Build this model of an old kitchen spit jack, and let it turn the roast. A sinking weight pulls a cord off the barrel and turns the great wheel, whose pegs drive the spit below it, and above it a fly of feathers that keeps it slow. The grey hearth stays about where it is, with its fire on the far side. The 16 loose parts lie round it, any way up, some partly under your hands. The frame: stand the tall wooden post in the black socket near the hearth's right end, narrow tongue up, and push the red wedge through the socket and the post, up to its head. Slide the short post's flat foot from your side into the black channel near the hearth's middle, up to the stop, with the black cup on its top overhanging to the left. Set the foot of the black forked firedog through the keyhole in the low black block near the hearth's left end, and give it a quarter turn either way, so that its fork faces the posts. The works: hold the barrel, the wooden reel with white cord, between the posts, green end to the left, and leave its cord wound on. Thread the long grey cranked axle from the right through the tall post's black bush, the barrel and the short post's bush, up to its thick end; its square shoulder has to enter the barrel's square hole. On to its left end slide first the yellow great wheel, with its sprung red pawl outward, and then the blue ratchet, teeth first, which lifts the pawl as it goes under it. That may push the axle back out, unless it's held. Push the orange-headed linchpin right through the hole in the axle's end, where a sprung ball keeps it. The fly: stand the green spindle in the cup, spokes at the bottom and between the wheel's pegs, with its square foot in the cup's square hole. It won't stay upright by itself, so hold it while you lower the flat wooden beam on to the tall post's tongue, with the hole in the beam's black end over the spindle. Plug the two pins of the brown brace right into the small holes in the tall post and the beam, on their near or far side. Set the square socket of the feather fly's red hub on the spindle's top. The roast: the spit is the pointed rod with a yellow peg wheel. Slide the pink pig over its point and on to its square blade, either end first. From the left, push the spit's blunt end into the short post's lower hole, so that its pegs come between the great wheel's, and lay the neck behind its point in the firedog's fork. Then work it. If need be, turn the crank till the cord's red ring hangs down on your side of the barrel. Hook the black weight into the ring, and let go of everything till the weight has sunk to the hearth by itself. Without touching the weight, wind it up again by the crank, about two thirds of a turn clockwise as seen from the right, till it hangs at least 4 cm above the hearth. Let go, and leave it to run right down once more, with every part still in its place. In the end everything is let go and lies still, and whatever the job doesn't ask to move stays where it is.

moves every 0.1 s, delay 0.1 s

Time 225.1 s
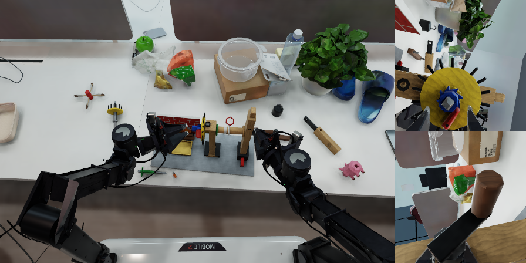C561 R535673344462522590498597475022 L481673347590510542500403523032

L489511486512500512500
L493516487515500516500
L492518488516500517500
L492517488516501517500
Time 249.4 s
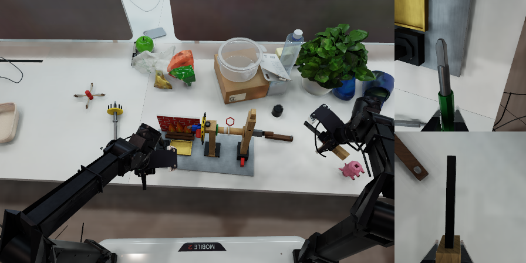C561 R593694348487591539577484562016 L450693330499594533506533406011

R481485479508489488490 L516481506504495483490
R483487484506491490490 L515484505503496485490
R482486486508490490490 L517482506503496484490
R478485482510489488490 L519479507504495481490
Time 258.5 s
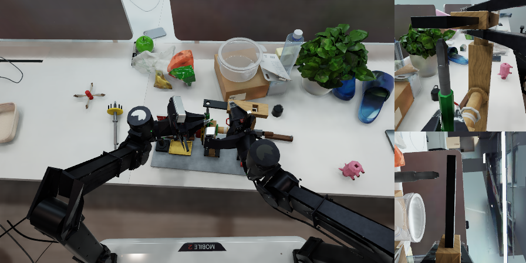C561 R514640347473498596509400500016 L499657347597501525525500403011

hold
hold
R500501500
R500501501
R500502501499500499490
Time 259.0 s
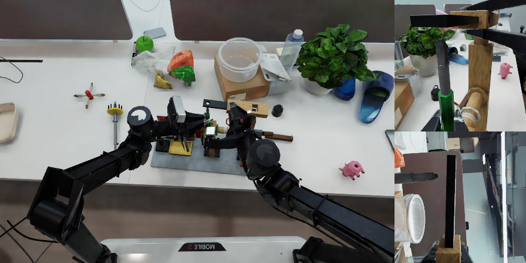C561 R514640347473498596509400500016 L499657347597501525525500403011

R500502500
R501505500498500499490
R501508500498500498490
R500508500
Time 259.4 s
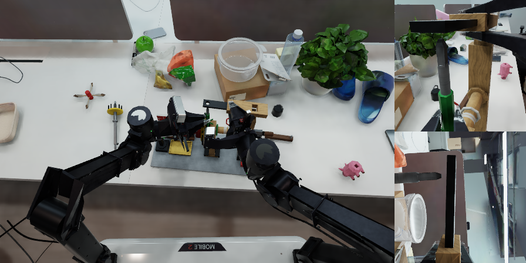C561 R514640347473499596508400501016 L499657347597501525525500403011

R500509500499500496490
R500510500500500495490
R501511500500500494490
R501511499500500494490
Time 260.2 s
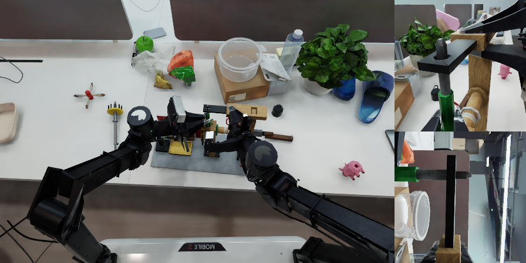C561 R514645347472501596501400502016 L499657347597501525525500403011

R501509500
R501510500
R501511500
R501506500
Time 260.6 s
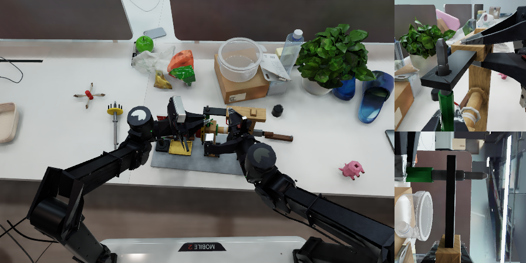C561 R514648347472501596501400501016 L499657347597501525525500403011

R501506499
R501506499
R501506500
R501506500
R501507500
R501506500
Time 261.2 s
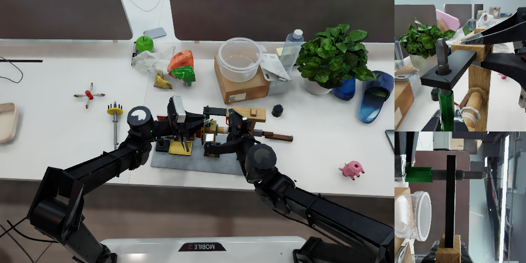C561 R514648347472500596502400500016 L499657347597501525525500403011

R500506500
R500505500
R500505500
R500505500
R500504500
R500504500
R500504500
R500500500500500500490
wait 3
R500500500500500500521 L500499500499500500515
R500500500500500500521 L500500500499500500515
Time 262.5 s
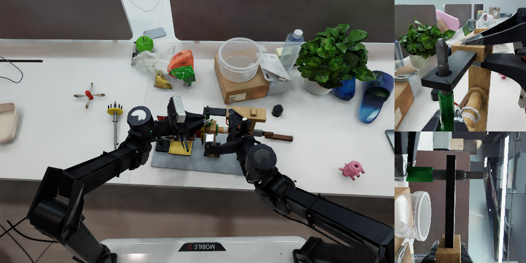C561 R514648347472500596501400500016 L499657347597501525525500403011

R500498500501500500516 L500500500499500500512
R500491500503500502500 L500496501
R500490500503500502500 L500495501
R500491500503500502500 L500496501
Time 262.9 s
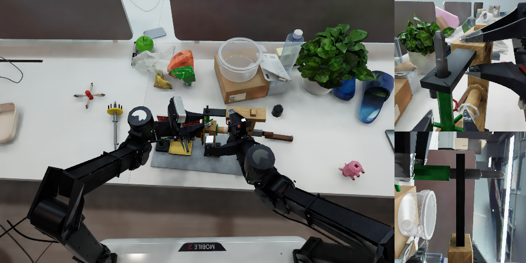C561 R514650347472503596500400503035 L499659347597502525525499403024

R500493500 L500496501
R500495500 L500497501
R500497500 L500498500
R500498500 L500498500
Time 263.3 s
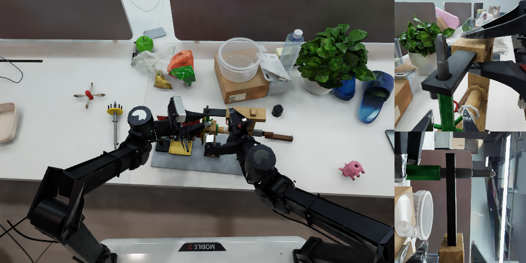C561 R514649347472501596501400501035 L499658347597502525525499403024

hold
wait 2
R503499487 L488499498
R507500474 L477499495
R509503467 L469500493
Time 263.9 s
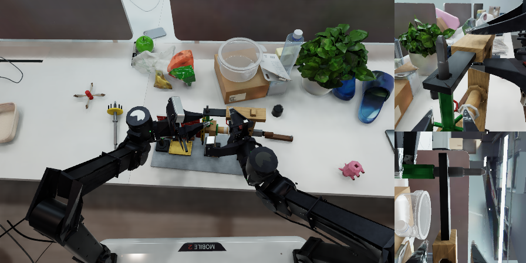C561 R515648346472499596502400500035 L499658347597501525525499403024

R510507468498500498500 L469501492
R520504475496501496500 L482501493
R529500482494502494500 L494501496
R534500485492502493500 L500502497
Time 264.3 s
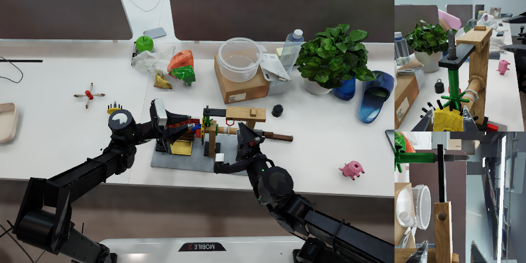C561 R521645333472499596502400499035 L488657345597501526526500403024

R522505491493501494500 L500503498
R522506494491500493500 L500503498
R528505495489500492500
R536502493488501492500
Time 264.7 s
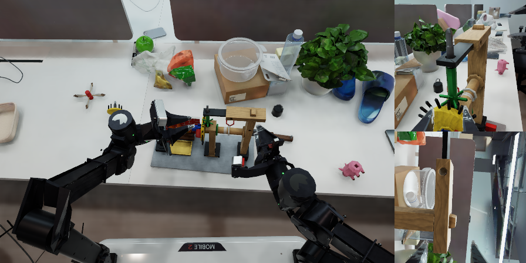C561 R532643330475508597495400507035 L488657345597501525525500403024

R521506495491500494500
R521510498488500493500
R529509501484502491500
R526507501485502492500
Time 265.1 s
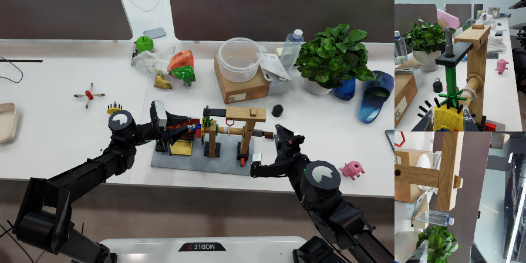C561 R544642329479521596488402518035 L488657345597501525525499403024

R525512503483501493500
R529516507480502492500
R531517510477503493500
R528519511476503494500
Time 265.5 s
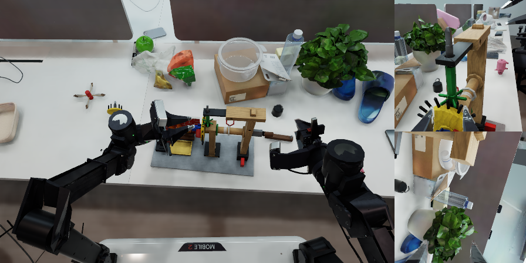C561 R557643332488540591481409538035 L488657345597501525525499403024

R524523511476504495500
R522524511476504496500
R520524512477505498500
R519525512477506499500
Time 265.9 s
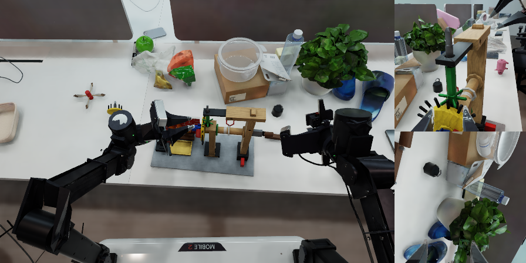C561 R566649338497564576480425563035 L488657345597501525525499403024

R517528513477507500500
R516530513476508501500
R513532513476509502500
R511534512477510503500
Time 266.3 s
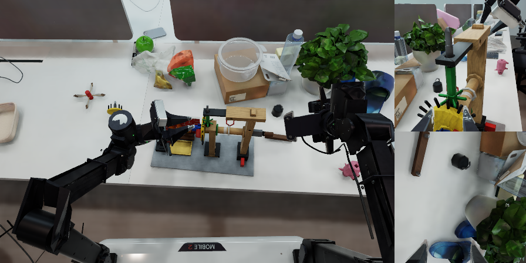C561 R573657346504582556486445582035 L488657345597501525525499403024

R508537511478510504505
R506538510478510504505
R504526503485507503500
R501527502486507503500
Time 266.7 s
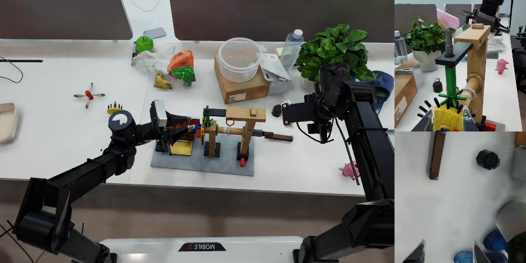C561 R576668352506593536496464593039 L488657345597501525525499403024

R499531505485508504500
R498534505485508504500
R495535501486507504500
R492534501488506504500
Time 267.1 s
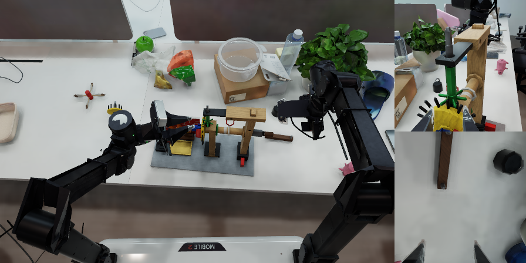C561 R576680356505598520507480598039 L488657345597501525525499403024

R490537502487506504500
R492527500490505504500
R492522497493504503500
R492520496494503503500
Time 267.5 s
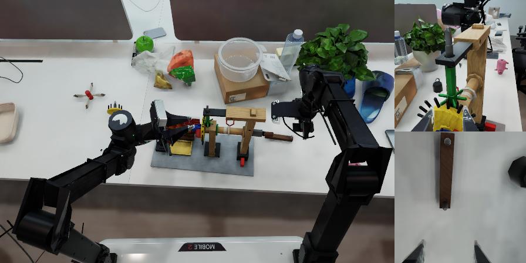C561 R574691359503599509513490599039 L488657345597501525525499403024

R492521496494502503500
R493519495494502502500
R493515495495502502500
R494513494495501502500
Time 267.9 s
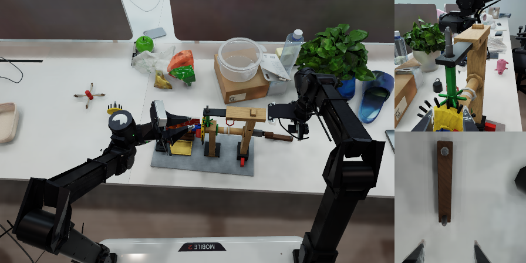C561 R572697360502600506516493599039 L488657345597501525525499403024

R495512494495501502500
R495511493495501502500
R495511494495501502500
R495511493495501502500
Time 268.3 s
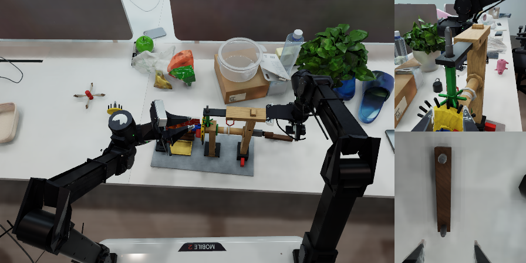C561 R571700360501600505517495598039 L488657345597501525525499403024

R496509493495501501500
R496505493496501501500
R497504493496500501500
R498503493497500501500
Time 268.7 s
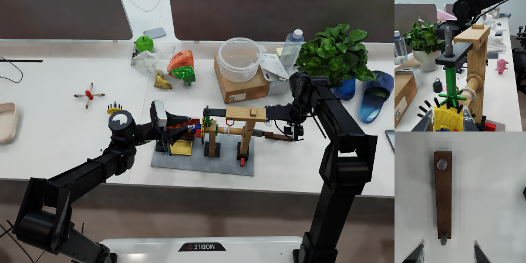C561 R570702361501600503518497598039 L488657345597501525525499403024

R498503493497500501500
R498503492496500501500
R498502493497500501500
R498502495
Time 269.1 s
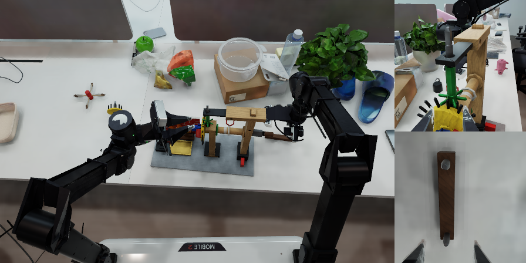C561 R570702360501600502518498598039 L488657345597501525525499403024

R499501498
hold
hold
hold
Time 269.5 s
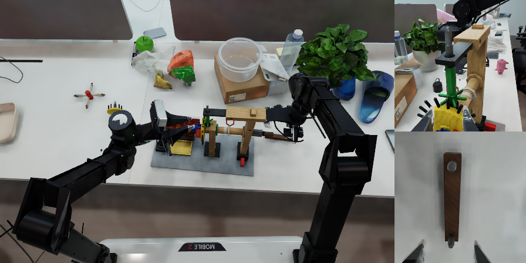C561 R570703359500600500518500598039 L488657345597501525525499403024

hold
R500510500
R499518500
R499521500
R499518502
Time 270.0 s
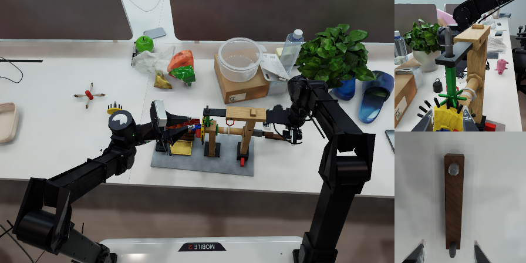C561 R570707358500600500518500598039 L488657345597501525525499403024

R500514502
R500509501
R500507501
R500507501
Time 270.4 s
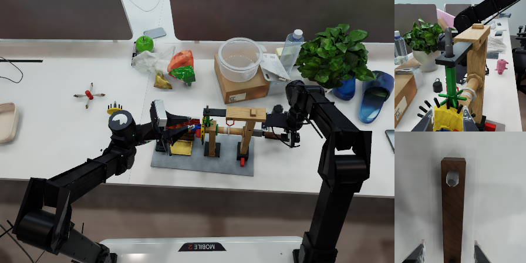C561 R570711358500600500518500598039 L488657345597501525525499403024

R500509501
R500509500
R500509501
R500507501
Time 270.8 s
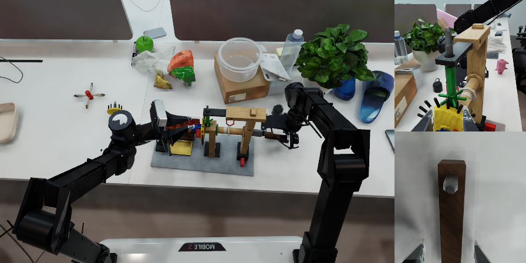C561 R570714358500600500518500598039 L488657345597501525525499403024

R500504501500500500460
R500502500500500500460
R500501500500500500475
R500501500500500500485
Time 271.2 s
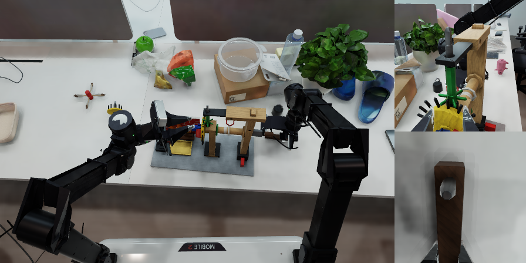C561 R570715358500600500518500598016 L488657345597501525525499403024

R500501500500500500485
R500501500500500500485
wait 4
R500489500
R500478500
R500469499
R500465499
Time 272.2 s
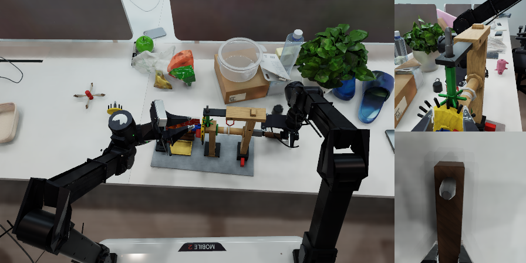C561 R570712359500600500518500598016 L488657345597501525525499403024

R500476499
R500488498
R500495498
R500495499
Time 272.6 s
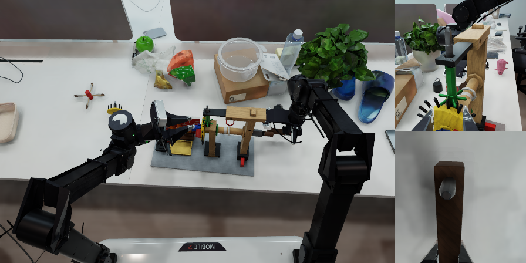C561 R570705359500600500518500598016 L488657345597501525525499403024

R500495500
R500496500
R500497500
hold
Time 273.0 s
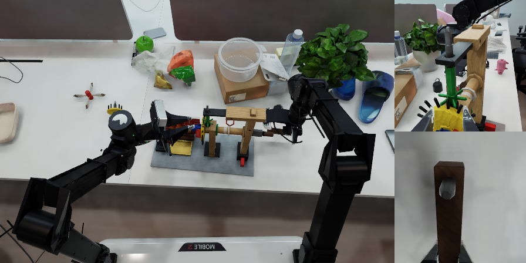C561 R570704359500600500518500598016 L488657345597501525525499403024

hold
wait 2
R510492494501501505490 L502497491499500499500
R521484487502501509490 L503495482497501497500
R528480483503501512490 L505492478497501496500
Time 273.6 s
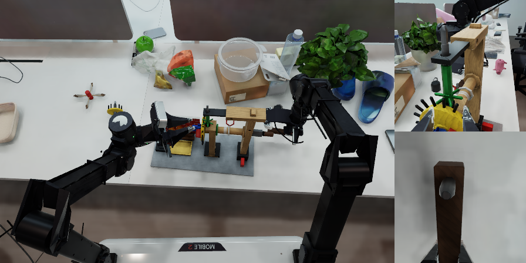C561 R571702357496600501519500598016 L488658342597501524524498403024

R516477479502500515490 L505490476496500495500
R501475476502499518490 L505490474495500494500
R494480480501498515490 L504492480496500495500
R489481481500499515490 L503492482496500494507
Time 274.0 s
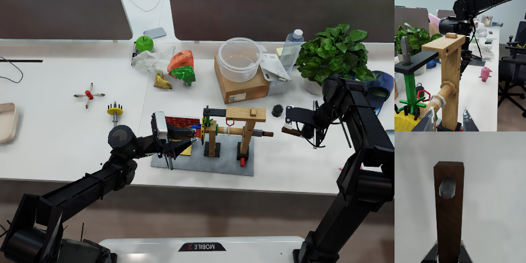C561 R578692350479598505522500598016 L491655332598496522521492403024

R483480478500499516490 L504492480495500494507
R482479479500499516490 L504491480496500494500
R479479480500499515490 L504491481496500494500
R476480479499498516490 L504492481495501494500
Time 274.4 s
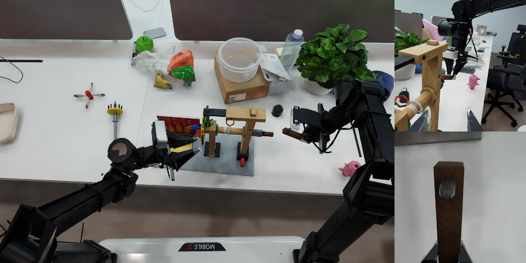C561 R573684343462592505521503598016 L493652324597491520519485403031

R473478477499498516490 L504492480495501494500
R472479478498498516490 L503492480495501493500
R471480479498499515490 L503492481494501493500
R469480479497498515490 L504492481494501493500
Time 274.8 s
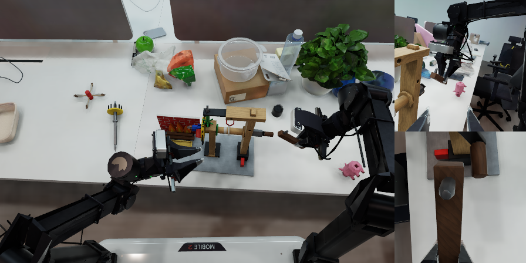C561 R564676335446584503519508598016 L495650315597485518515478404031

R478485486498499511490 L502493488496500495500
R478486487498499511490 L502494489496500495500
R474484484497498512490 L502494486496501495500
R467480481497498514490 L503493482495502494500
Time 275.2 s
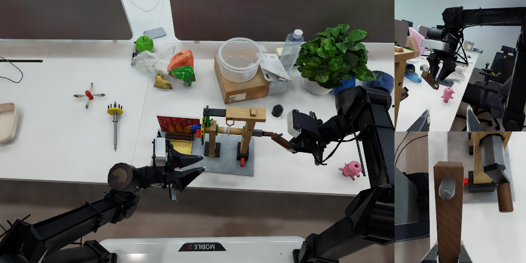C561 R555670329436577501515512598016 L496648308596480517511472405031

R476486487497499510490 L502494489496500495500
R477486488497499510490 L501497497498499497500
R473485486496499511490 L500498502
R467481482496498512490 L499499502
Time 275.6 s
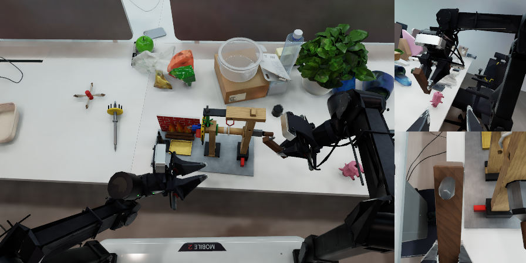C561 R546664323427569497511516598016 L497646304596476515507468405031

R476486488497499509490 L500500503
R476487489496499509490 L500500502
R472486487495499510490 L499500502
R466482484495498512490
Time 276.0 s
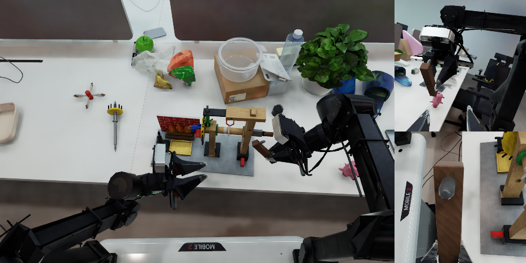C561 R536659317421561492506520598016 L497646304596475516508468406031

R476487490496499509490
R476488492496499509490
R471487490496499509490
R466485488496498510490
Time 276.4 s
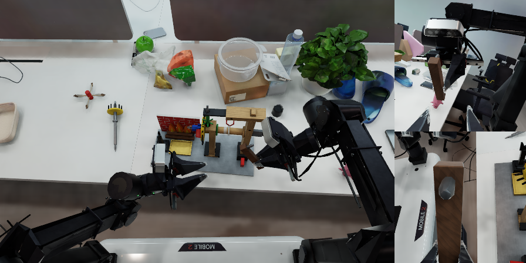C561 R526654312416553487501525597016 L497646304596475516508468406031

R475488492496499508490
R479492496496500507490
R480493496497500506490
R480493497497499506490
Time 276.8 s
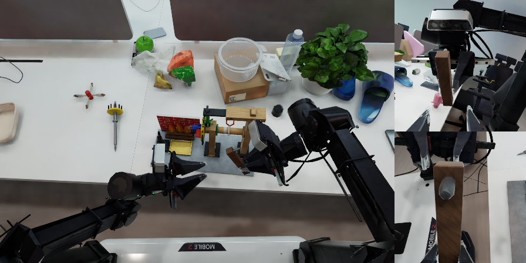C561 R517651308413546483497528596016 L497646304595475517508468406031

R483494498497499506490
R486496499498500505490
R489496499498500504490
R490495499499500504490
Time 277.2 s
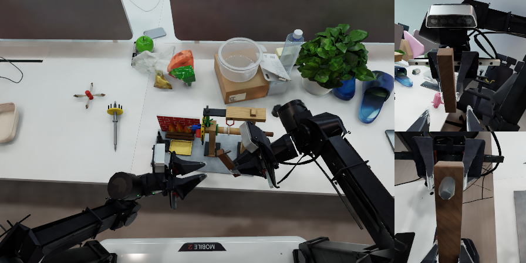C561 R512650306411543482495530595016 L497646304595475517508468406031

R491496499498499504490
R491496499499499504490
R491496499498499504490
R493497500499499503490
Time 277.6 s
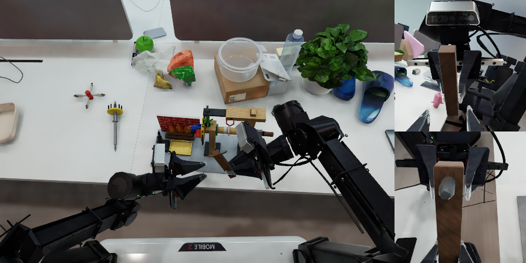C561 R509649305411541481494531595016 L497646305595475517508468406031

R496497501499499503490
R497498501
R498498501
R498499502
R498499501
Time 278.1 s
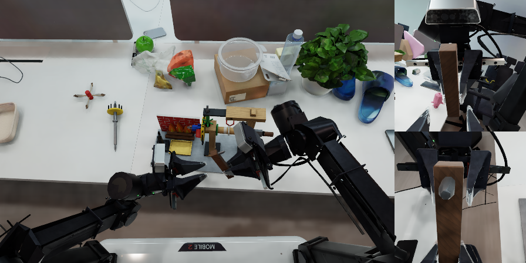C561 R508648305410539480493531595016 L497646305595475517508468406031

R499499501
hold
hold
hold
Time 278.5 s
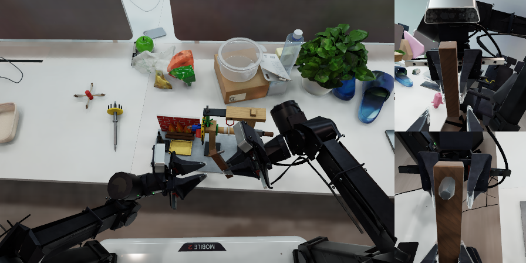C561 R508648305410538480492532595016 L497646305595475517508468406031

hold
L508497502
L515495503
L517495503
L514496502
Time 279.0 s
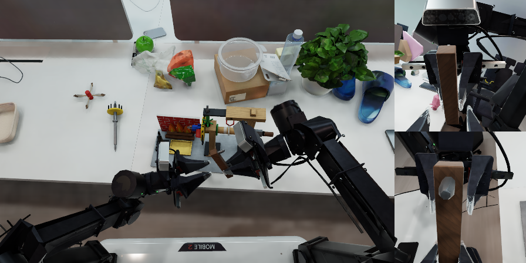C561 R508648305410538480492532595016 L500645305595475516508467406031

L510497502501499501500
L508498502
L508499502
L509498501
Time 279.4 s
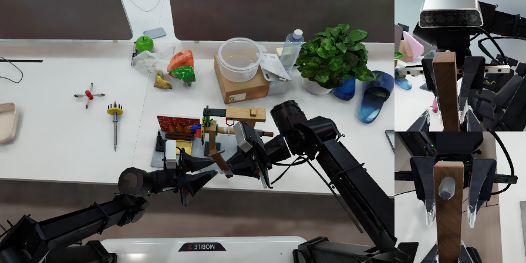C561 R508648305410538480492532595016 L504644306595475517508468406031

L509497501
L508497501
L505499501500499500468
L503500500500500500468
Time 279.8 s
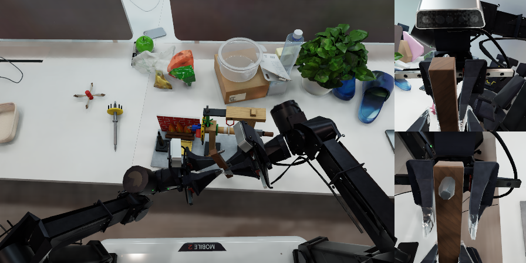C561 R508648305410538480492532595016 L506644306595476517509468406024

L502499500501500500482
L501499500501500500485
L501499500500500500485
L501499500500500500485
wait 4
R499500500500500500515
R499500500500500500515
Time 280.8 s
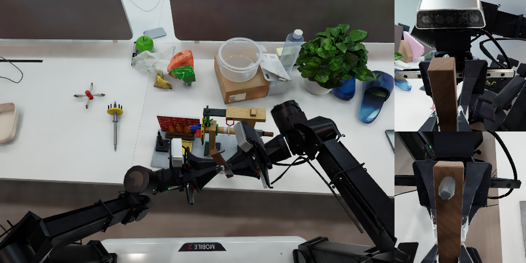C561 R508648305410538480492532595017 L507644306595476517509467406015

R499500500501500500512
hold
hold
hold
